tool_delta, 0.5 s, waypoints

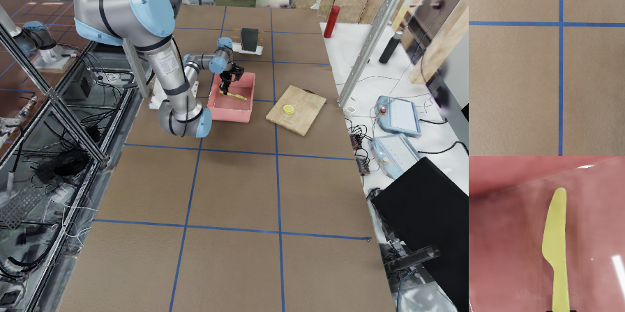R -42 965 1141, 0 100 0, -38 0 -93, 19. L 91 767 1949, 2 100 -4, -6 -3 -100, 87. Camera 1006, 1 82 57, 100 -1 0

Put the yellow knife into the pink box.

R500500516500500500481
